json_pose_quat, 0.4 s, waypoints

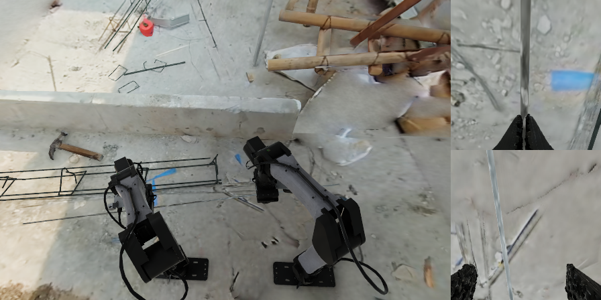R 236 -73 128, 1 -5 -100, -100 -10 -1, 66. L 184 336 78, 4 3 -100, 98 17 4, 5. Camera -132 36 968, 54 3 -84, 5 -100 -1
{"right": {"position": [0.236, -0.073, 0.128], "rotation": [0.013, 0.741, -0.671, 0.020], "gripper": 0.066}, "left": {"position": [0.184, 0.336, 0.078], "rotation": [0.005, 0.642, 0.766, 0.025], "gripper": 0.005}}

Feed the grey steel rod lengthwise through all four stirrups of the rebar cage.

{"right": {"position": [0.236, -0.072, 0.128]}, "left": {"position": [0.183, 0.272, 0.080], "rotation": [0.000, 0.625, 0.780, 0.004], "gripper": 0.000}}
